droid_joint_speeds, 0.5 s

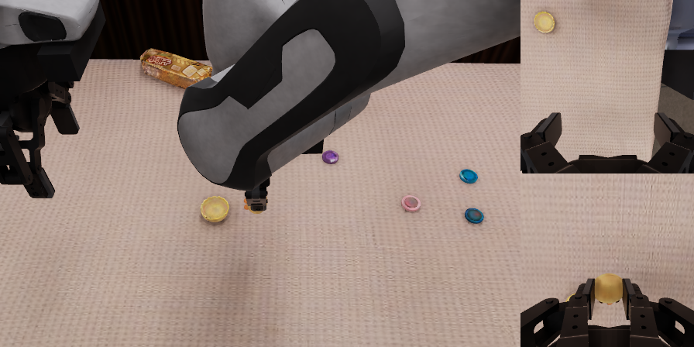R joints 17 7 19 -138 -6 146 85, 410 40 126, 3 0 -100, -100 -1 -3, 26. L joints -1 -40 0 -154 -1 112 45, 323 244 293, -4 -1 -100, -100 0 4, 85. Camera -23 16 672, 65 3 -76, 2 -100 -3

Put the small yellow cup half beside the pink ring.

[0.12, 0.29, -0.05, 0.33, -0.09, -0.05, 0.12, 1.00, 0.00, 0.00, 0.00, 0.00, 0.00, 0.00, 0.00, 0.00]
